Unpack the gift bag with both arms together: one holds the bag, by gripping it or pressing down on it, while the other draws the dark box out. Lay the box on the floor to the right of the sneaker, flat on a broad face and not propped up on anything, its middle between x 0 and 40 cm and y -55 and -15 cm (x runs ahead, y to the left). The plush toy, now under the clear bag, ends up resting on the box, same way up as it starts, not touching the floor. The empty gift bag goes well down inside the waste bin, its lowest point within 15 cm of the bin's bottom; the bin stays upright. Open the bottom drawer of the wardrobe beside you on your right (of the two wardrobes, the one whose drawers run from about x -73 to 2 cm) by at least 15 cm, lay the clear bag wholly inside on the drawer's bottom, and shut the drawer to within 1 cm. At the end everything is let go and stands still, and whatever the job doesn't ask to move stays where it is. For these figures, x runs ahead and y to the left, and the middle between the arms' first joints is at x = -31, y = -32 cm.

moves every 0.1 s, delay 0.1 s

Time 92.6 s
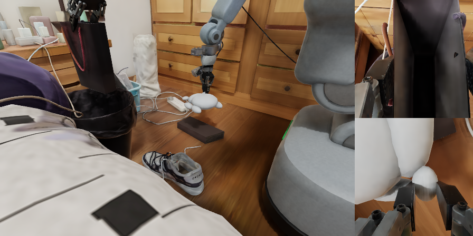C530 R535595480500600502459498591022e584443490 L423514407443574536553499585057e498458301

L500531497e500500499
L501537495e500499500
L501536495
L500535498
L501539497
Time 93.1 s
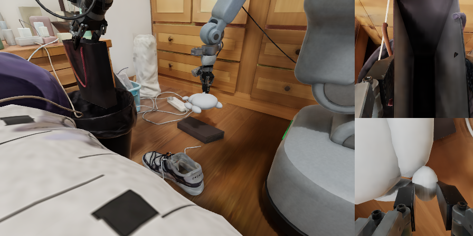C530 R535595480500600502459498591022e584443490 L423529407443573537553498585057e498459301

L501539497
L501539497
L501539497
R500509500 L501539497
R500518500 L500540497
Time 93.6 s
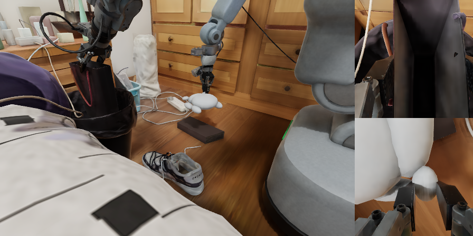C530 R534596480500600502459498591021e584445490 L423547407443573537553498585057e496463303

R503523500 L501539497
R503525501 L500539495
R502526501 L499539496
R502522501 L499534495
R502523501 L498534494e499516505
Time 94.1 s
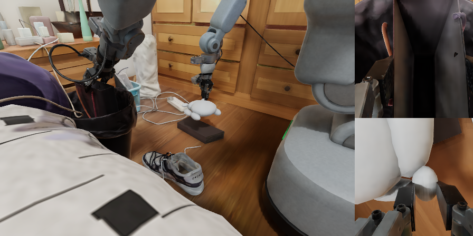C530 R534607481500600502459498591021e581453490 L423565407444574537553498585057e494468308

R501527501e502528504 L497535494e499518506
R503522500e503524505 L498528494
R503522499 L498527495
R500524500 L496531495
R501519499 L499528494
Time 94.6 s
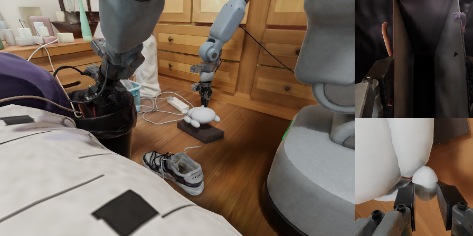C530 R534618481500600502459498591021e581463491 L421579406443573538554498584057e494474311

R502516499 L499526494
R501518501e503520502 L498527498
R503516499e504518502 L501525497
R503510498 L500516495e502511501
R500504499500500500525 L499505497499500500523e502507498
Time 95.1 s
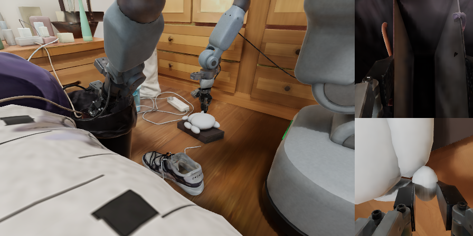C530 R535625481500600502459498591021e581470490 L421590405443574537554499584057e493479315

R501502499500500500525 L500502498500500500523
R501501498500500499521 L498500498500500500521
R501501499500500499507 L499501498500500500507
R501501499
R502502499
